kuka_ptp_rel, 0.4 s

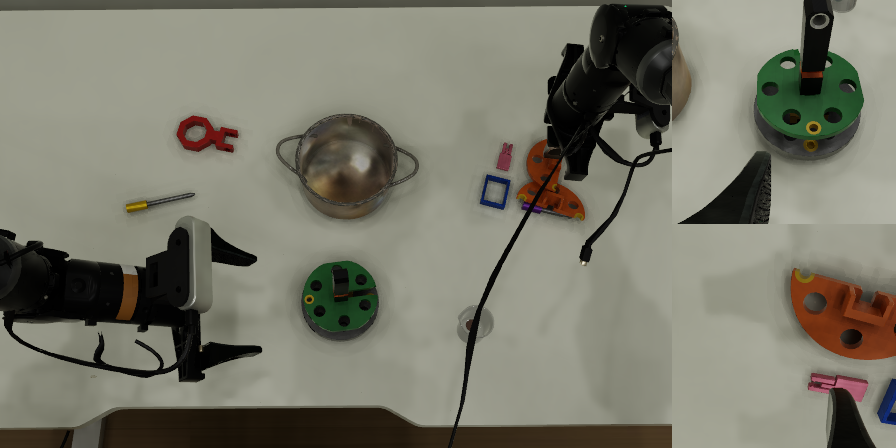R joints 5 130 -93 5 52 95, 445 -258 86, 5 6 -100, -100 6 -4, 39. L joints -8 109 -25 80 -52 -10, 214 101 114, 10 -82 -57, -99 -12 0, 92. Camera 6 -3 885, 37 1 -93, 3 -100 0

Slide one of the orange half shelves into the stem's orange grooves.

R: PTP_REL {A1 -1.92, A2 3.07, A3 -3.30, A4 0.82, A5 2.24, A6 5.36}
R: GRIP(39.4)
